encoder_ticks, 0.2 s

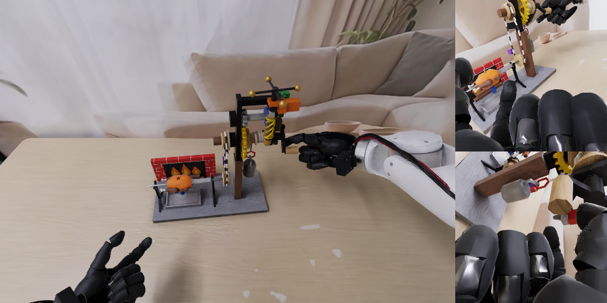R joints -45 -44 33 -65 58 16 24, 587 -161 212, 22 95 23, -55 -7 83, 31, tips -14 -130 202, 5 -170 205, -4 -123 119, -5 -129 104, 21 -117 97. L joints 130 -70 -95 -124 -90 38 17, 352 168 183, 92 -20 34, 16 -59 -79, 43, tips -25 131 205, -2 178 197, -4 127 108, 4 136 94, 15 128 80. Camera 161 -10 622, 70 1 -72, 0 -100 -1
1540,1547,2426,1309,2710,2224,2316,31,-14,-130,202,5,-170,205,-4,-123,119,-5,-129,104,21,-117,97,3527,1246,962,642,1023,2475,2238,43,-25,131,205,-2,178,197,-4,127,108,4,136,94,15,128,80

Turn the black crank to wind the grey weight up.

1530,1569,2426,1330,2711,2201,2346,34,-14,-130,202,5,-170,205,-4,-123,119,-5,-129,104,21,-117,96,3527,1246,962,642,1023,2475,2238,45,-24,131,205,-2,177,197,-4,127,108,4,136,94,15,128,80
